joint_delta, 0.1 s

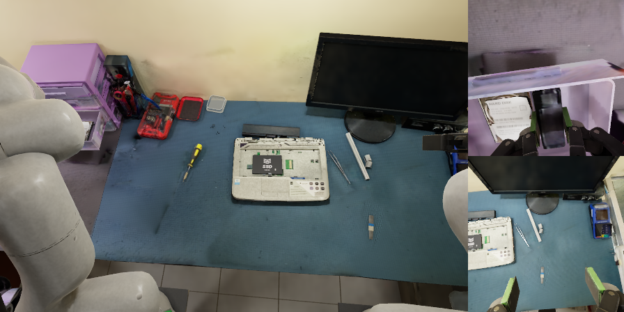R joints -2 -64 -7 -160 -4 126 -6, 349 -361 412, 50 -1 -87, 3 -100 2, 88. L joints 15 34 24 -103 -22 135 -131, 539 704 103, 7 0 -100, -5 100 0, 33. Camera -3 -5 983, 47 10 -88, 9 -99 -7

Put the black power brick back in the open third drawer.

R500500500500500500500501 L500500500500500500500516
